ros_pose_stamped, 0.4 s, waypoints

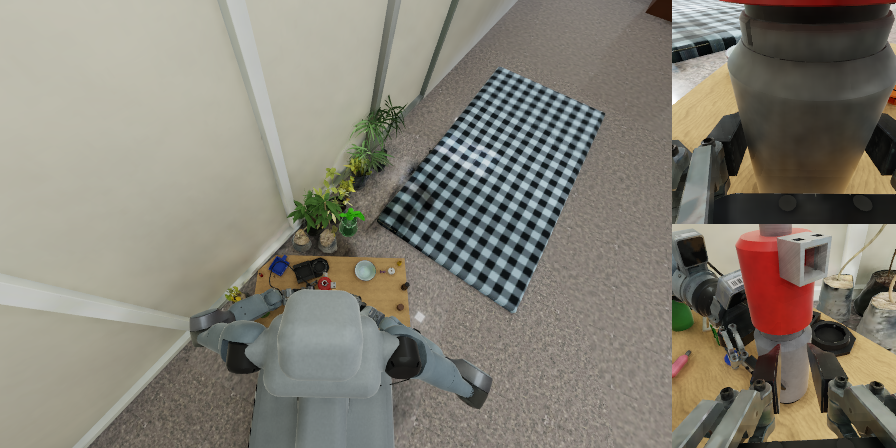R 249 -47 218, 54 77 -34, 82 -58 0, 22. L 286 -4 132, 24 -93 -26, -97 -25 0, 70. Camera -4 -20 1557, 42 -1 -91, 2 -100 2
right_pose: {position: {x: 0.2491, y: -0.0466, z: 0.2178}, orientation: {x: -0.727, y: -0.379, z: -0.510, w: 0.262}}
right_gripper: {position: 0.0222}
left_pose: {position: {x: 0.2860, y: -0.0039, z: 0.1318}, orientation: {x: 0.629, y: -0.484, z: 0.481, w: 0.373}}
left_gripper: {position: 0.0698}

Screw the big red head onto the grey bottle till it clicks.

right_pose: {position: {x: 0.2531, y: -0.0465, z: 0.2238}, orientation: {x: -0.708, y: -0.420, z: -0.514, w: 0.240}}
right_gripper: {position: 0.0625}
left_pose: {position: {x: 0.2859, y: 0.0001, z: 0.1458}, orientation: {x: 0.633, y: -0.483, z: 0.481, w: 0.367}}
left_gripper: {position: 0.0288}
